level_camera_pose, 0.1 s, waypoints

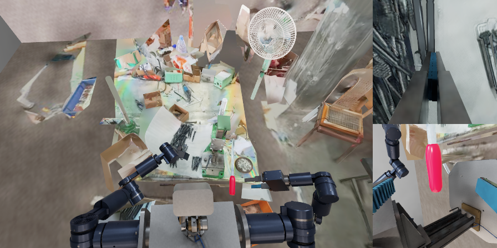R 302 990 311, -84 53 9, 53 85 -6, 91. L -50 1299 605, 30 92 24, 89 -18 -42, 0. Camera 1323, -1 83 56, 100 2 0
R576748328416553509553585494091 L487825401530592524589482458000

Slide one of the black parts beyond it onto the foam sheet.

R576747328416553509553585494092 L487825401530592525589483457000
